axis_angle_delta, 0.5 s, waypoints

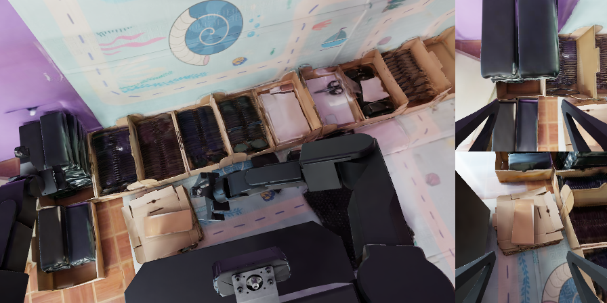R 332 62 185, 5 71 -70, 100 -6 1, 99. L 483 470 271, 50 1 -87, 4 -100 1, 86. Camera 96 30 1182, 35 -9 -93, -24 -97 0

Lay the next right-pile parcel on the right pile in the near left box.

right position: 0.0 0.0 0.0; gripper: 10.0
left position: 7.3 -1.4 2.8; rotation: 0.18 -0.22 0.96 2.2; gripper: 8.6
